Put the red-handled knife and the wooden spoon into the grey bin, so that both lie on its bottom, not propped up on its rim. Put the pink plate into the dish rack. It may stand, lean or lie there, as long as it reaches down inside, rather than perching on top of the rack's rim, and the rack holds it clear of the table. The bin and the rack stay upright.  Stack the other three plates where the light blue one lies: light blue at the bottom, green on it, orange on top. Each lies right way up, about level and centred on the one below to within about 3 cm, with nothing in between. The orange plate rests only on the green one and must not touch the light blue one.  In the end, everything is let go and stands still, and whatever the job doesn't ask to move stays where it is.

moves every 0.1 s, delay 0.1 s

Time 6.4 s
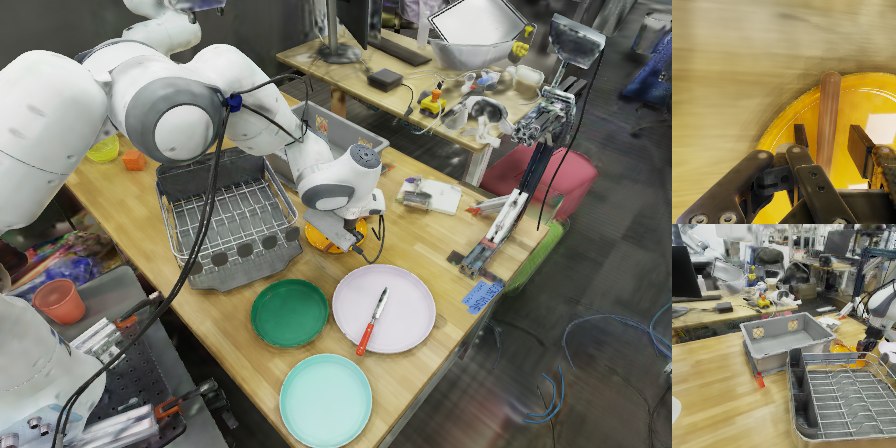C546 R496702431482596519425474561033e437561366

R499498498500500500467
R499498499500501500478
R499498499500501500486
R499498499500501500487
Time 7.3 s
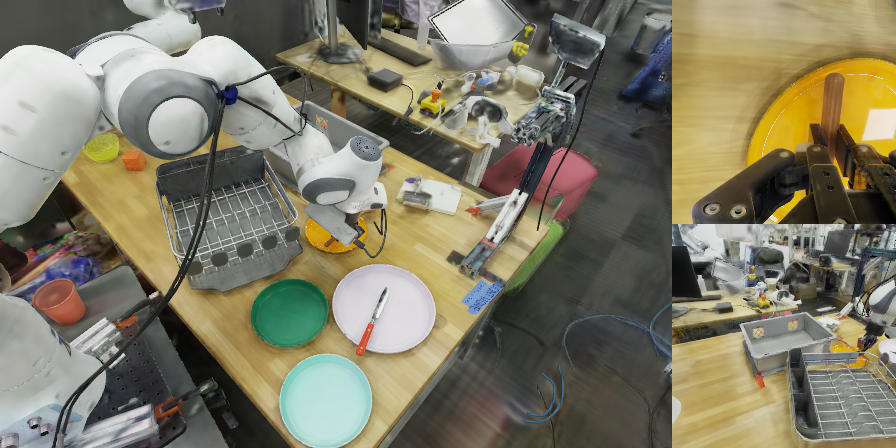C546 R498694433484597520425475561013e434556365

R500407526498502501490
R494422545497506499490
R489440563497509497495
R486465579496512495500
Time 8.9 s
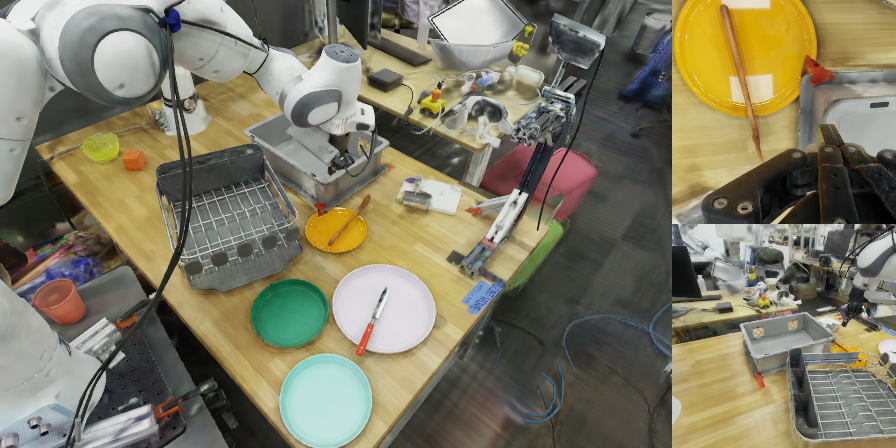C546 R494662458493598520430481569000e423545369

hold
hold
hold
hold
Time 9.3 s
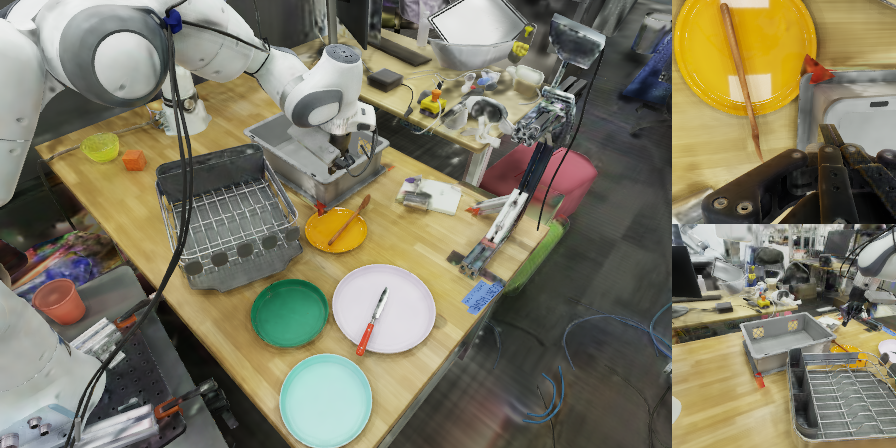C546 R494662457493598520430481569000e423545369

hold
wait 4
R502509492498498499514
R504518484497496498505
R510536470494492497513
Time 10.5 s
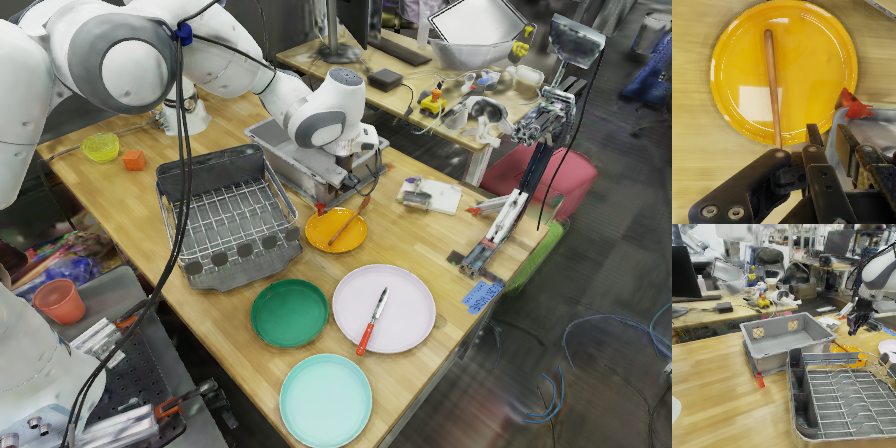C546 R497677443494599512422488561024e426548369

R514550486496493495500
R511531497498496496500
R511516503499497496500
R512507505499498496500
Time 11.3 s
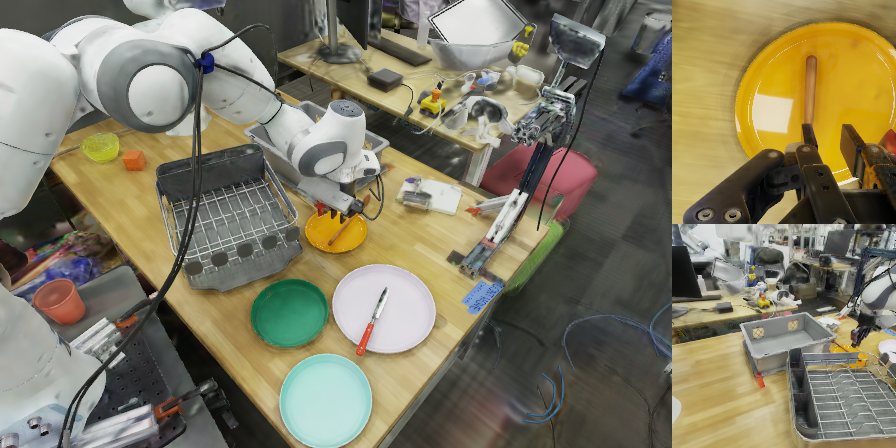C546 R499688439496600509418492556025e429555370

R507506503
R505505502
R503503501
hold
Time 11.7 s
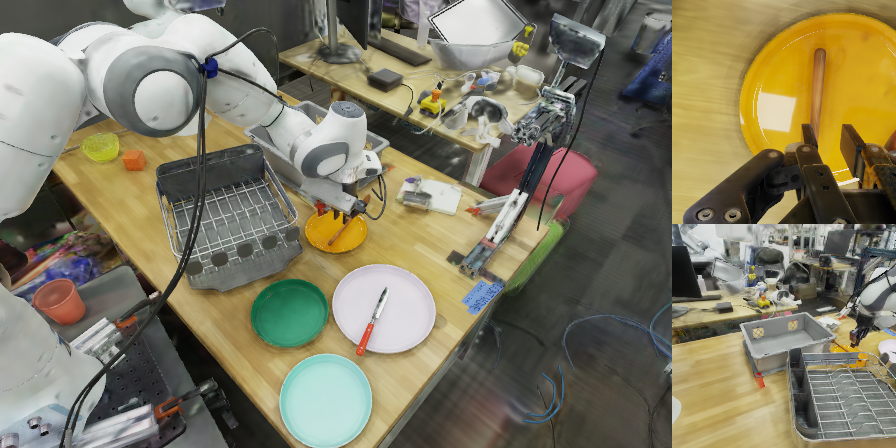C546 R501690440497600508417493556025e429556371

hold
R499498499
R499498499
R498498499
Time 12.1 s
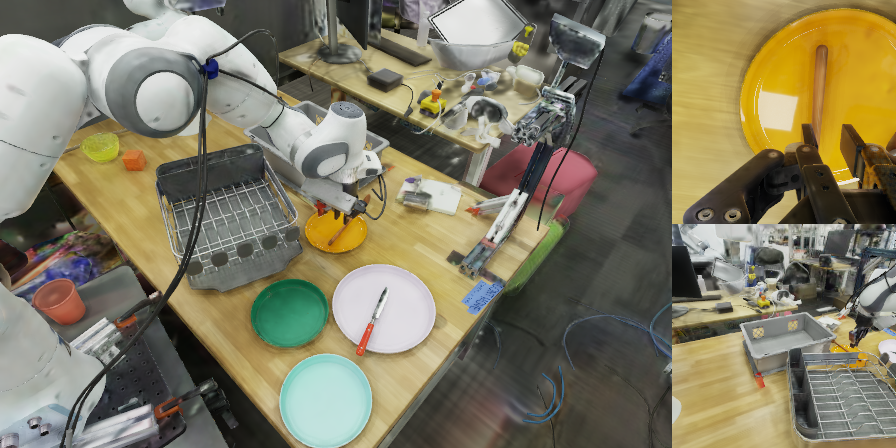C546 R501690440498600508418494556025e429557372

R498498499
R498498499
R498498499
R498498499
R498498499
R495504496
R491511493499502500500
R491517493
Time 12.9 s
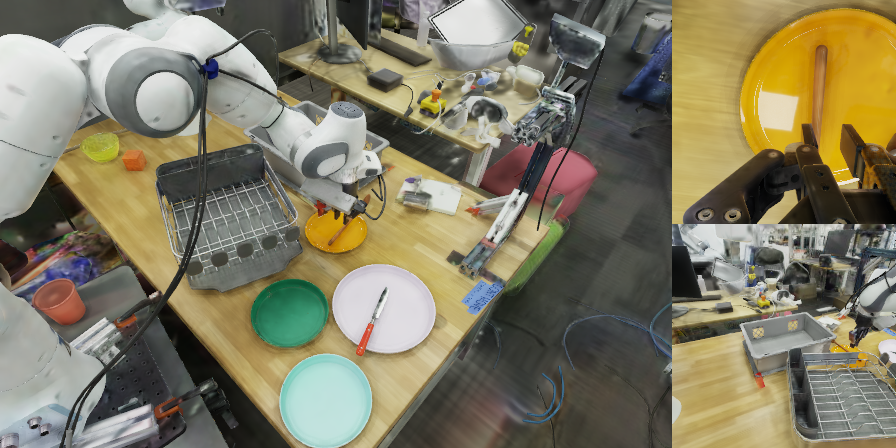C546 R501691440498600508418494557025e429557372

R492521495
R496523497
R499525499
R501526501
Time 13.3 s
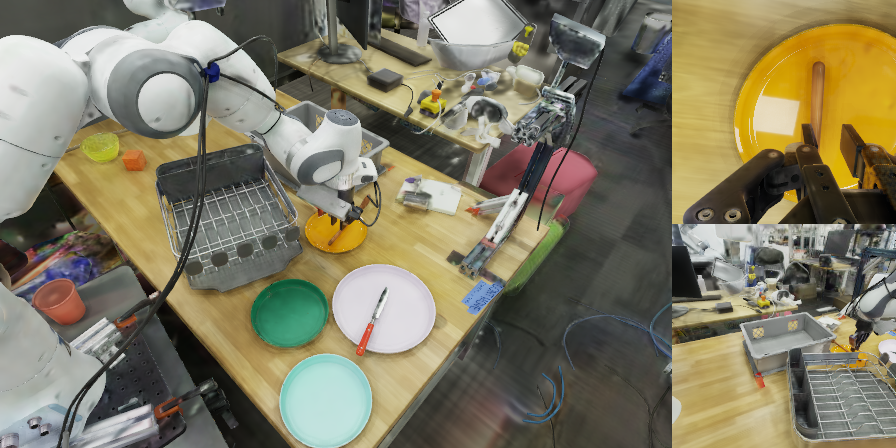C546 R498696438498600507419494558025e429558372

R501525502
R502520504
R503516506
R504511506
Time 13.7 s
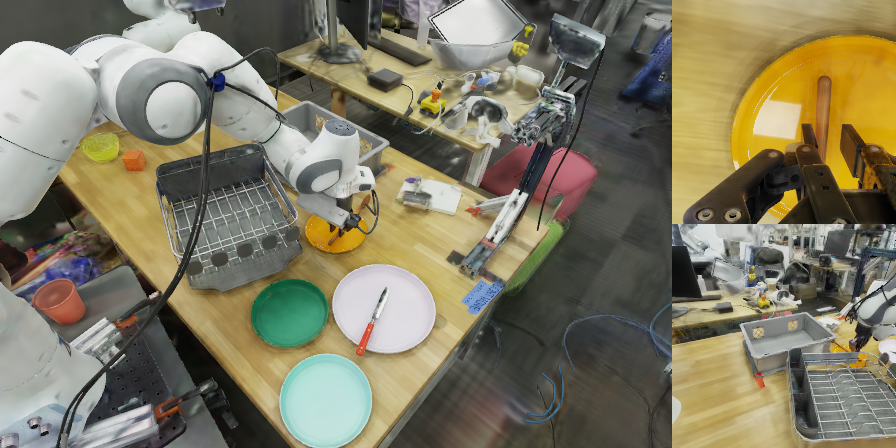C546 R498701438498600506419495558025e430561373

R504509506
R504507506
R503507505
R503507505
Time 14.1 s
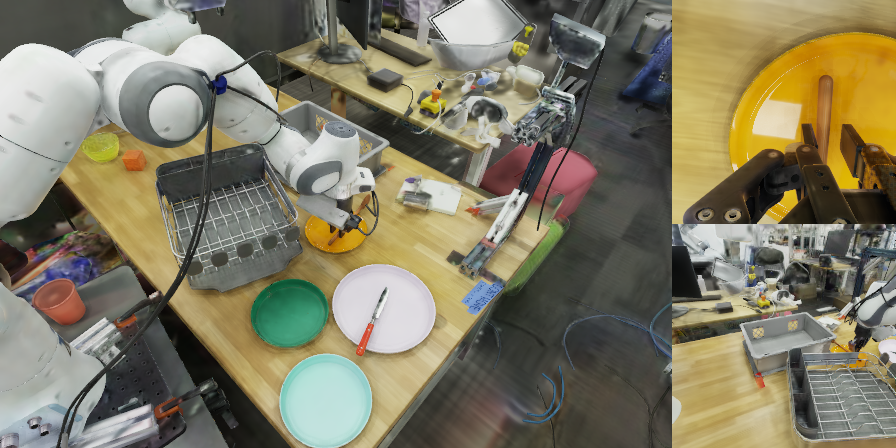C546 R498701438498600506419495558025e430562374

R503507505
R502507504
R502505503
R501503502
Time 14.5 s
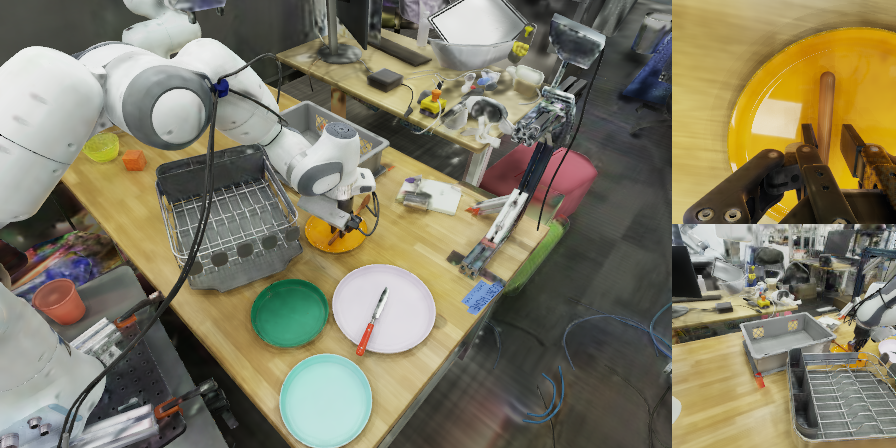C546 R498703439498600507419495558025e431563374

hold
hold
R500498500
R500498499
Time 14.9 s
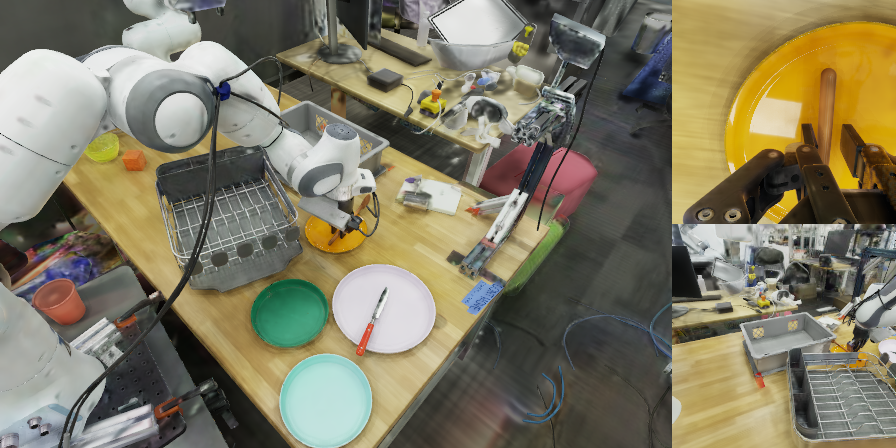C546 R499703439499600507419495558025e431564374

R499498499
R499499499
R499499499
R499499499
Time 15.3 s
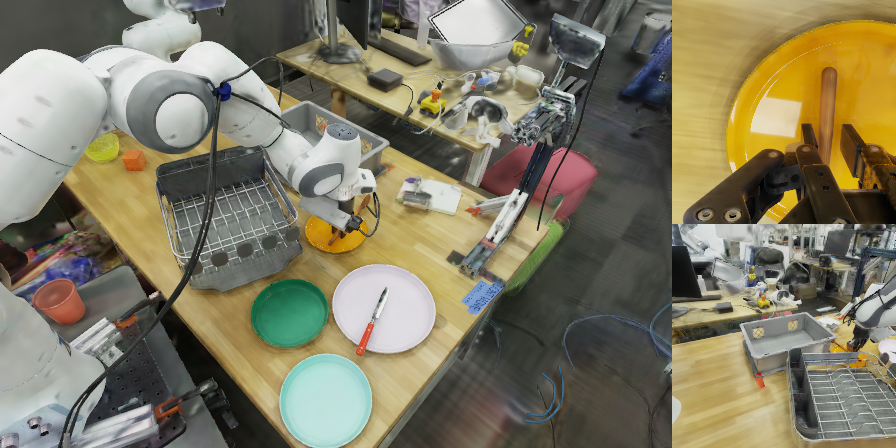C546 R499703440498600507419494558025e431564374

R498499499
R498499499
R498500499
R499501499
R499501499500500500475
R499501499500500500475
R499501499500500500479
R499501499500500500489
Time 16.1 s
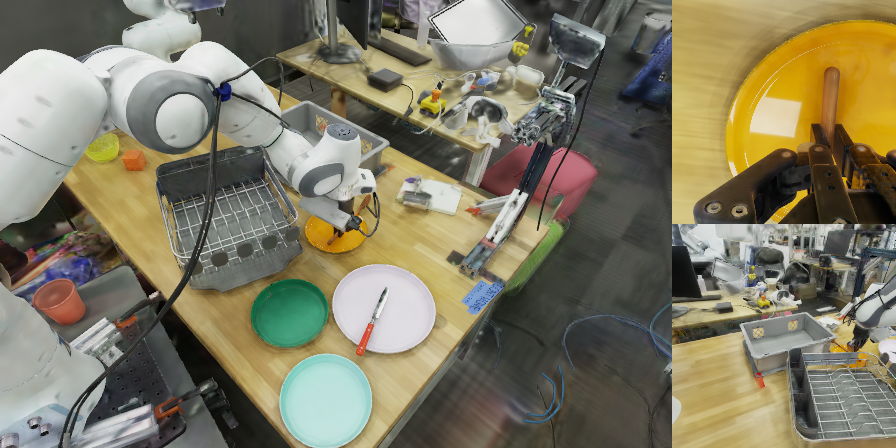C546 R499703440498600507419494558010e431564374

R499501498500500500490
R499501498500500500490
R499501498500500500490
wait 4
R499488499
R499476499
R499450499
R499426500
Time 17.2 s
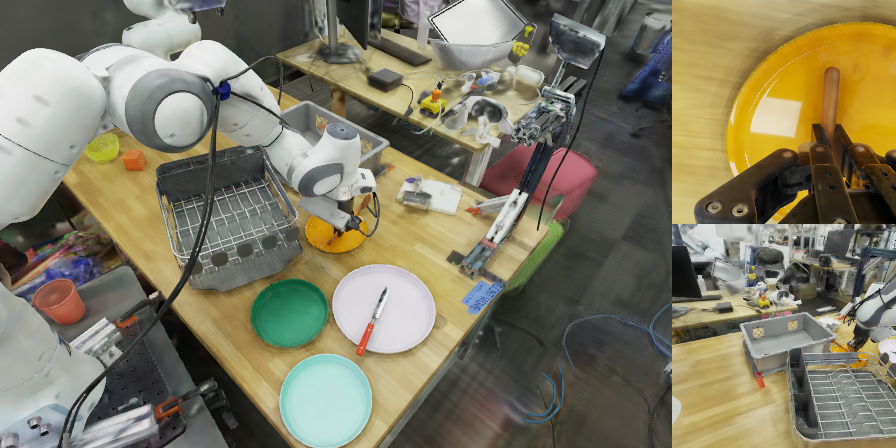C546 R499701440499600508419494558010e430561373

R497406504500501500490
R493395506
R488402522499505501490
R483413538499509500490
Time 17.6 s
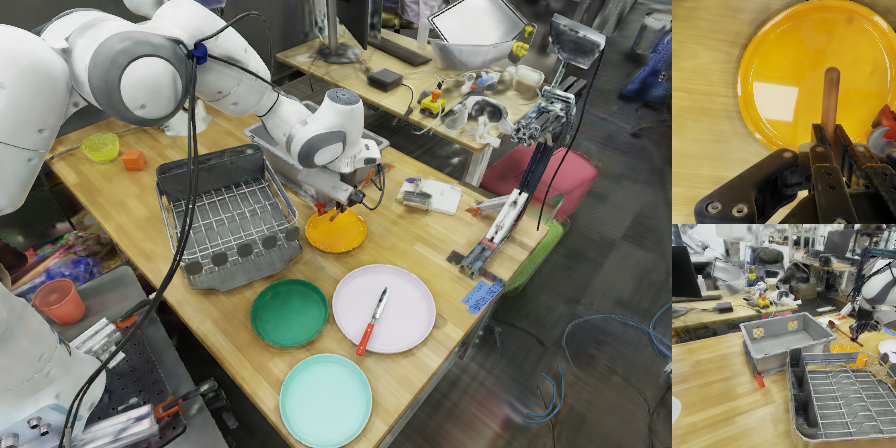C546 R500675444500599511420493559010e426550370

R479442560500513499490
R479467576501516498490
R483493587501517497490
R488511591501517497490
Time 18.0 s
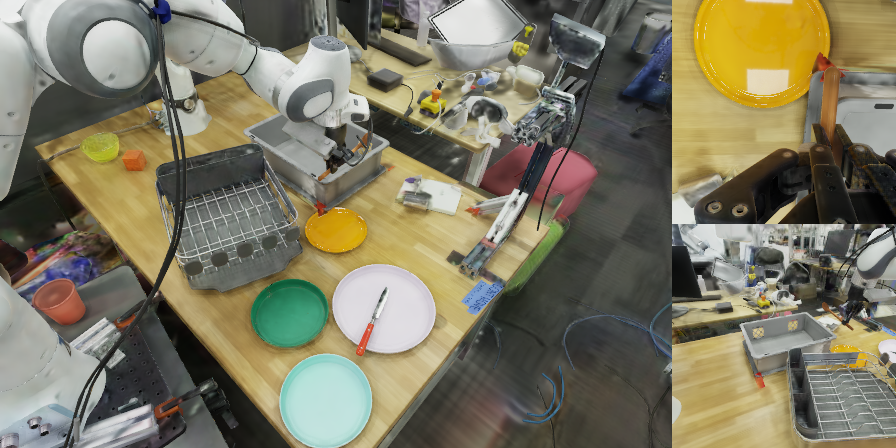C546 R492659463502599516429490570010e419546372

R494521589501517497490
R498525587502516497490
R502521571501513497490
R504515557500510497490
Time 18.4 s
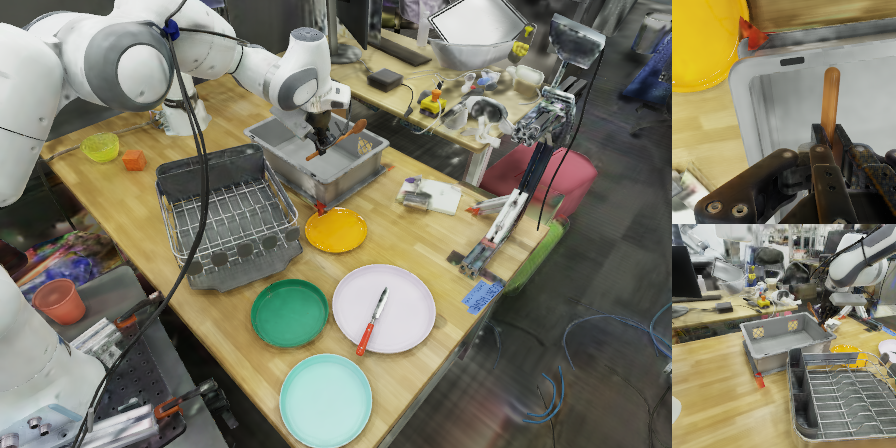C546 R486665486505598520441487580010e417558382

R506507537499506497490
R507501522498503497490
R507497512498501498490
R505496507497501498490
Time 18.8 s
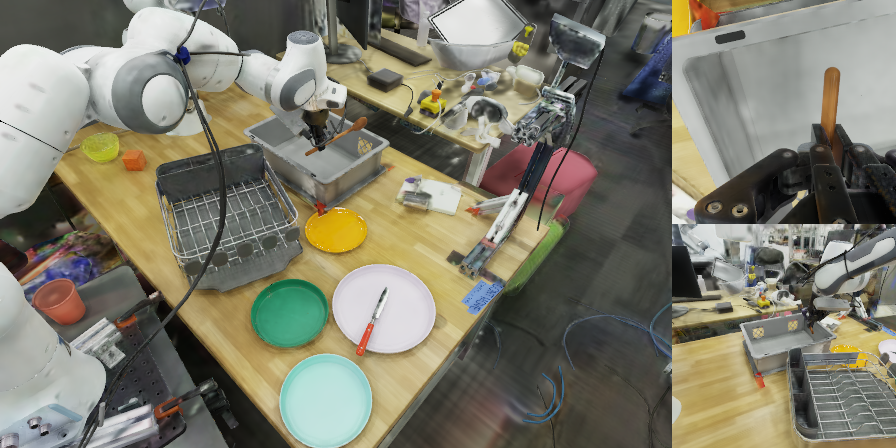C546 R487668494508597521445486582010e417568386

R503496506497500498490
R501497505497500499490
R500496506
R501495507
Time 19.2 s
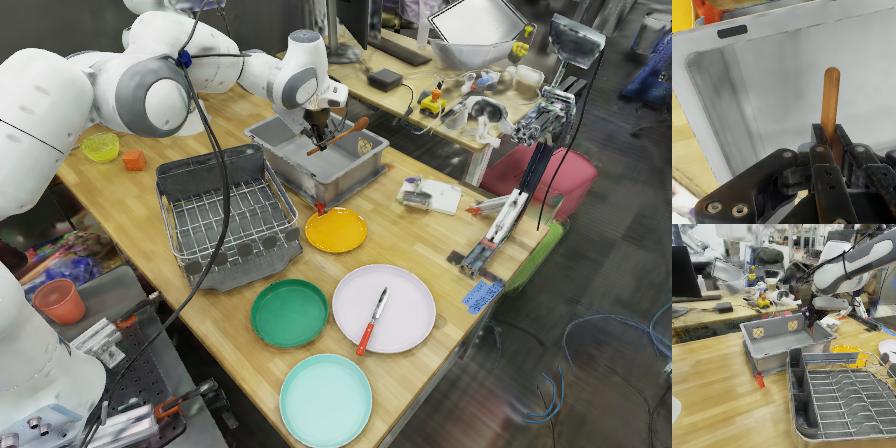C546 R487668494508598519445489583010e417570387

R501495506
R501496503
R501497501
R501499499
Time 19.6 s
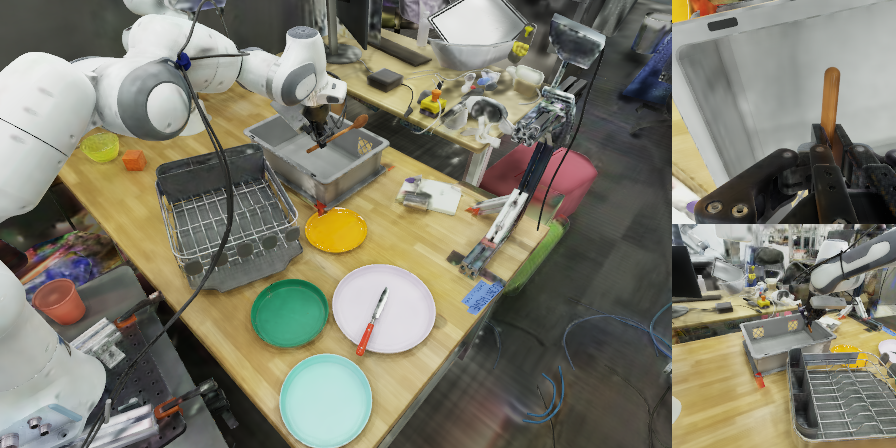C546 R487667496509598519445489583010e417572387

hold
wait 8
R500511499
R500522500
R500540501
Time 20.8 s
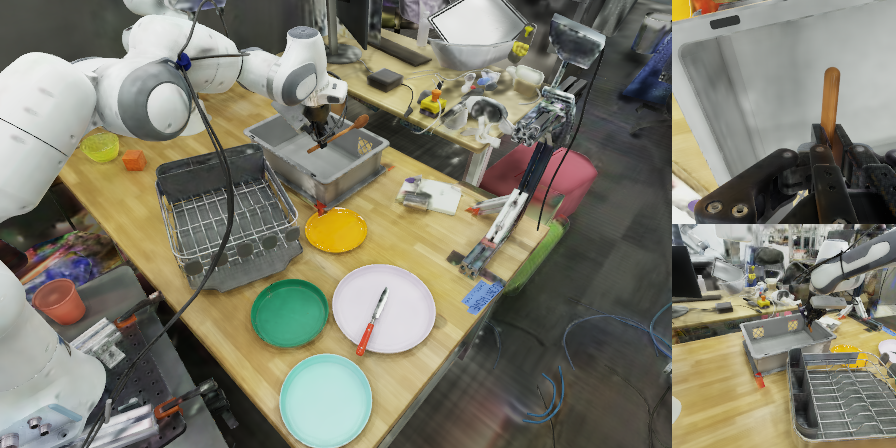C546 R487668495509598518445490583010e417573387

R501553504
R502559507
R504560510503500498490
R504551510504500498490
